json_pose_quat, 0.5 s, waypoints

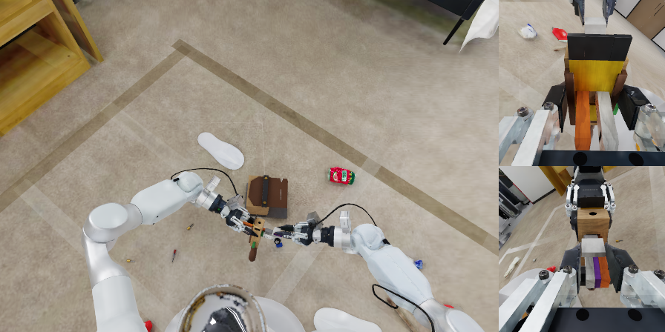R 372 -156 383, 18 94 -30, 79 -32 -53, 24. L 380 -84 344, -49 -83 -27, -80 31 52, 44. Camera 80 -30 1531, 43 -2 -90, -1 -100 2
{"right": {"position": [0.372, -0.156, 0.383], "rotation": [0.492, -0.743, -0.313, -0.328], "gripper": 0.024}, "left": {"position": [0.380, -0.084, 0.344], "rotation": [0.590, 0.571, -0.554, 0.139], "gripper": 0.044}}

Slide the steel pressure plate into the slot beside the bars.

{"right": {"position": [0.369, -0.150, 0.373], "rotation": [0.492, -0.741, -0.314, -0.331], "gripper": 0.000}, "left": {"position": [0.379, -0.085, 0.343], "rotation": [0.590, 0.572, -0.553, 0.137], "gripper": 0.000}}
